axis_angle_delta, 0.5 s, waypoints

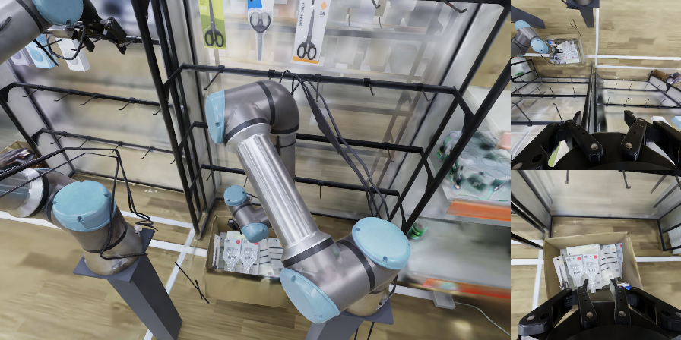R 303 8 434, 18 -10 -98, -6 -99 9, 49. L 370 395 1145, 48 1 -88, -1 100 1, 87. Camera -346 -122 1453, 71 11 -70, 15 -99 0

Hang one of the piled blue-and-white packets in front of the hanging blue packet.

right position: -0.2 1.8 -15.2; rotation: -0.24 -0.17 0.96 6.2; gripper: 4.8
